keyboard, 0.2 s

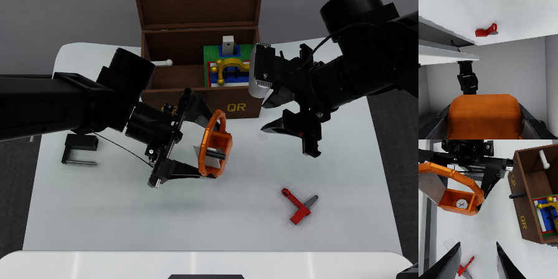R 90 475 262, -61 79 4, 10 3 99, 39. L 10 533 226, 89 36 -28, 31 -5 95, 72. Camera 691, 0 90 43, 100 0 0

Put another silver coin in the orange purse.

R> d21 f10 w17 k1 e2 l3 L> x11
